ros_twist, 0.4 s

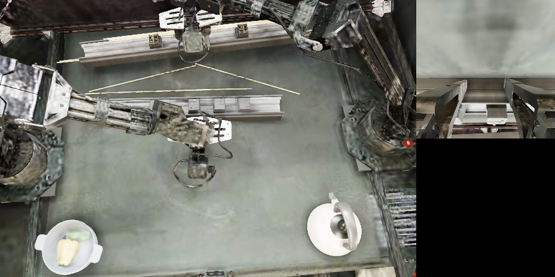R 285 9 104, 2 -3 -100, 4 -100 3, 38. L 62 8 30, 45 -3 -89, 6 100 0, 52. Camera -283 11 831, 36 -2 -93, -8 -100 0

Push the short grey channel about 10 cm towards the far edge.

right_twist: {linear: {x: -0.001, y: 0.002, z: 0.006}, angular: {x: 0.00, y: 0.00, z: -0.01}}
right_gripper: {position: 0.000}
left_twist: {linear: {x: 0.000, y: -0.002, z: 0.002}, angular: {x: 0.00, y: 0.00, z: 0.00}}
left_gripper: {position: 0.053}
